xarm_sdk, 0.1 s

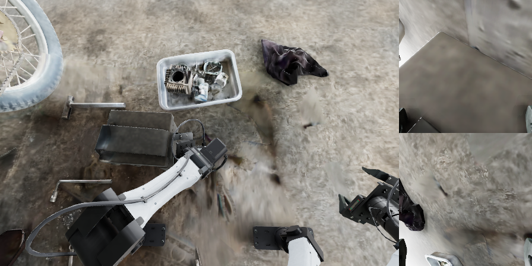R 174 -406 189, 57 -13 -81, -72 39 -57, 97. L 305 123 74, 52 53 -67, -80 5 -59, 97. Camera 157 3 726, 30 5 -95, 1 -100 -5
right.set_servo_cartesian([173.5, -406.1, 188.6, -144.9, 7.7, -113.1])
right.set_gripper_position(840)
left.set_servo_cartesian([305.3, 122.6, 73.9, -138.5, 26.9, -71.7])
left.set_gripper_position(840)

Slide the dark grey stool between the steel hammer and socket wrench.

right.set_servo_cartesian([173.7, -406.2, 188.6, -144.8, 7.8, -113.1])
right.set_gripper_position(849)
left.set_servo_cartesian([311.5, 170.9, 93.7, -132.6, 29.6, -64.9])
left.set_gripper_position(845)
